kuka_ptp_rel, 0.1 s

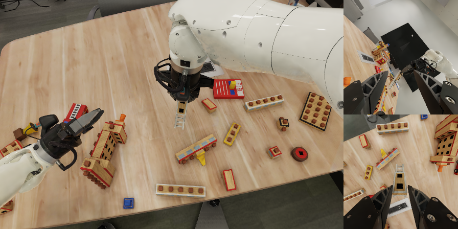R joints 37 -72 -59 -74 27 -37 54, 518 -167 235, 5 0 -100, 39 92 2, 31. L joints 15 -45 29 -68 -141 5 -66, 521 78 230, 38 -90 23, -52 -1 86, 60. Camera 171 -46 744, 50 -12 -86, -24 -97 0

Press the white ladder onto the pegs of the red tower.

R: PTP_REL {A1 -2.22, A2 0.17, A3 1.88, A4 3.25, A5 6.27, A6 2.67, A7 4.97}
R: GRIP(0.0)
L: GRIP(59.2)
